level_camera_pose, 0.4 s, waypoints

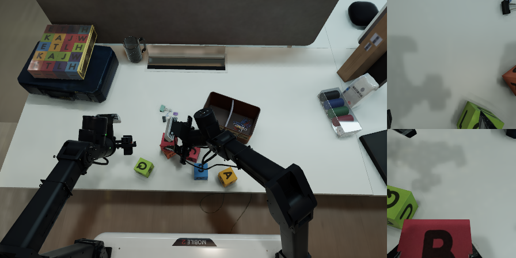R -91 787 321, -86 49 11, 14 2 99, 44. L -258 758 300, 8 89 45, 100 -9 -1, 69. Camera 895, 0 91 42, 100 0 0
R477697330414549511514502599044 L436690325508589545600491499069

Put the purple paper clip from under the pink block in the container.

R462697337414550512515502599039 L425691321501591541600497505070
